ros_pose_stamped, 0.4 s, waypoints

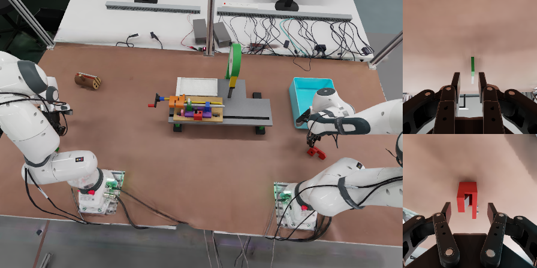R 282 -622 93, -30 -30 -91, 71 -70 0, 58. L 217 831 52, -71 8 -70, -12 -99 1, 25. Camera -163 -22 1113, 41 2 -91, 7 -100 1
right_pose: {position: {x: 0.2820, y: -0.6225, z: 0.0931}, orientation: {x: 0.901, y: 0.377, z: -0.199, w: 0.083}}
right_gripper: {position: 0.0583}
left_pose: {position: {x: 0.2172, y: 0.8310, z: 0.0524}, orientation: {x: -0.920, y: 0.056, z: 0.387, w: 0.018}}
left_gripper: {position: 0.0255}

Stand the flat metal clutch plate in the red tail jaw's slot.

right_pose: {position: {x: 0.2787, y: -0.6169, z: 0.0862}, orientation: {x: 0.900, y: 0.386, z: -0.185, w: 0.079}}
right_gripper: {position: 0.0580}
left_pose: {position: {x: 0.2061, y: 0.8275, z: 0.0439}, orientation: {x: -0.923, y: 0.055, z: 0.381, w: 0.020}}
left_gripper: {position: 0.0249}
